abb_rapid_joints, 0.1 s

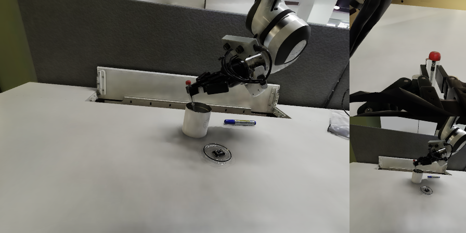R joints -5 55 -4 -88 61 91 35, 585 137 156, -24 90 -38, 97 25 -2, 18. Camera 100 223 311, 89 -8 -45, -4 -99 11
MoveAbsJ [-5.1,55.3,-4.3,-87.6,60.7,91.1,34.6], vmax, fine, tool0;
g_MoveTo 18.3;

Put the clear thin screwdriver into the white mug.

MoveAbsJ [-6.0,60.5,-4.2,-81.8,59.9,90.1,33.5], vmax, fine, tool0;
g_MoveTo 0.3;
